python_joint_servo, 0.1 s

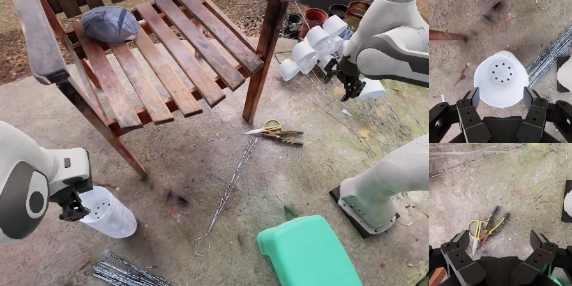R joints 0 -41 1 -155 1 113 46, 327 -483 318, 0 0 -100, -100 2 0, 85. L joints -8 -42 -8 -148 -6 107 39, 317 381 365, 1 0 -100, -99 12 -1, 62. Camera 18 156 969, 42 -22 -88, -45 -89 0
right.servo_j([-0.007, -0.715, 0.012, -2.697, 0.009, 1.981, 0.804])
right.gripper.move(0.085)
left.servo_j([-0.144, -0.734, -0.144, -2.583, -0.097, 1.862, 0.685])
left.gripper.move(0.062)

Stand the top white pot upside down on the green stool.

left.servo_j([-0.146, -0.730, -0.146, -2.578, -0.103, 1.851, 0.680])
